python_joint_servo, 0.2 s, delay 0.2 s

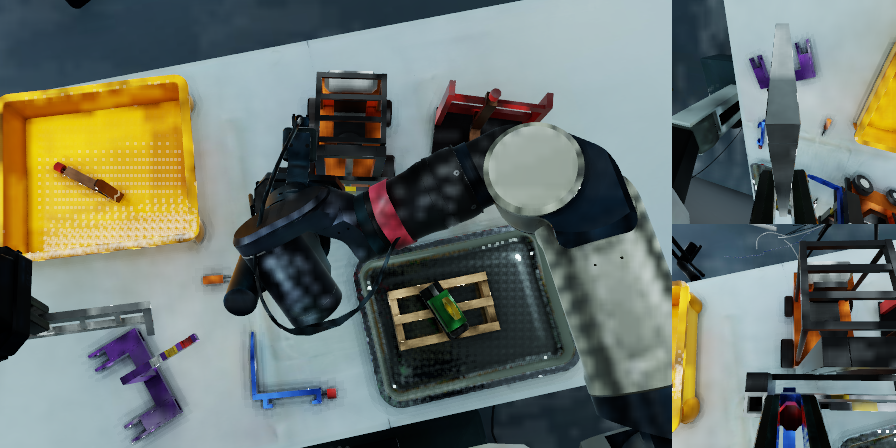R joints -111 -25 92 -97 -51 87 32, 399 28 215, 58 -14 -80, -23 -97 0, 16. L joints -75 105 -53 -102 118 94 -26, 267 365 325, -28 -18 -94, 96 4 -29, 10. Camera 172 24 992, 20 -4 -98, -19 -98 0
right.servo_j([-1.932, -0.433, 1.605, -1.700, -0.896, 1.520, 0.554])
right.gripper.move(0.016)
left.servo_j([-1.301, 1.832, -0.925, -1.776, 2.064, 1.638, -0.453])
left.gripper.move(0.010)

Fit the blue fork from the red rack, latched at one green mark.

right.servo_j([-1.925, -0.426, 1.610, -1.690, -0.890, 1.511, 0.555])
right.gripper.move(0.000)
left.gripper.move(0.000)
